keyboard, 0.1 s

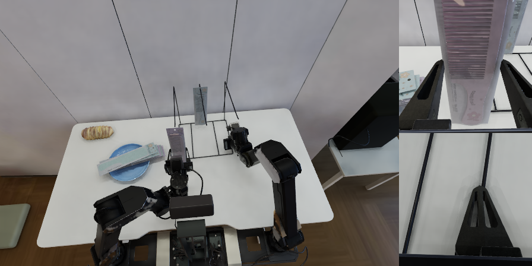R 138 888 570, -21 59 78, 97 2 24, 0. L -98 743 412, -9 2 100, 100 0 9, 61. Camera 903, -1 83 56, 100 2 0

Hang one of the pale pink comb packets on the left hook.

L> f1 x41
